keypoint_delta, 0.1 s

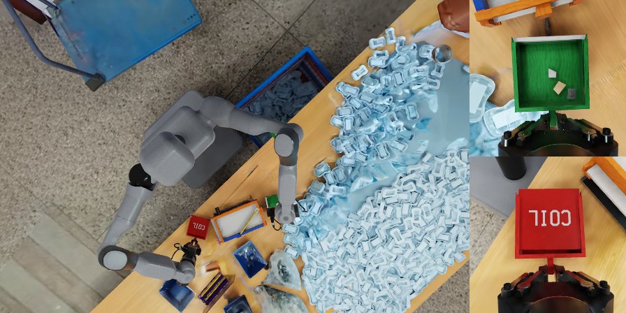R -198 1985 -512, 6 97 25, 97 1 -25, 9. L 291 1919 -306, 20 98 -1, -17 5 98, 9. Camera 2011, 1 100 -4, 100 -1 0

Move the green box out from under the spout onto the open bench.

R500500500509500498492500503 L495484533514497469499496486
